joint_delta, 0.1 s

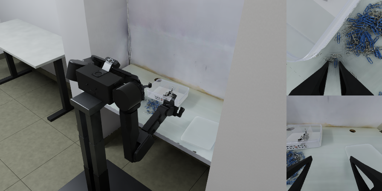R joints 1 5 -2 -113 -5 0 43, 443 -231 120, 93 0 -36, 0 -100 1, 99. L joints 64 -32 -96 83 72 8 -48, 491 113 14, 24 -25 -94, -73 -68 -1, 28. Camera -818 -1002 1214, 63 53 -56, 65 -76 0

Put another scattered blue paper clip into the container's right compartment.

R500500500500500500500499 L495511501493508522481502
